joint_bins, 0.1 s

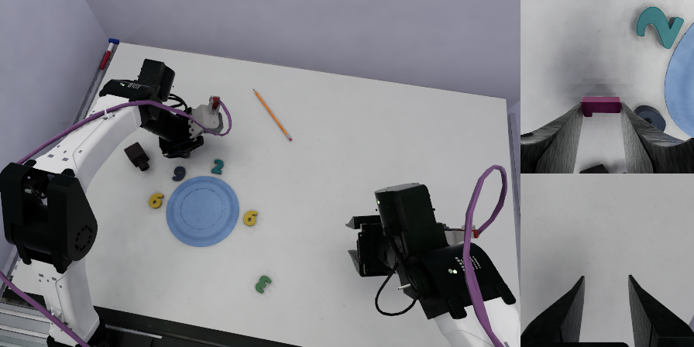R joints 25 82 72 -60 7 99, 288 -153 166, 35 2 -94, 90 25 35, 45. L joints -3 129 105 -56 25 65, 460 241 37, 15 -43 -89, -94 -34 0, 34. Camera 145 1 779, 36 7 -93, 19 -98 0

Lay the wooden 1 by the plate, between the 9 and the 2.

128 128 128 128 128 128 123 126 129 129 125 129 132 0
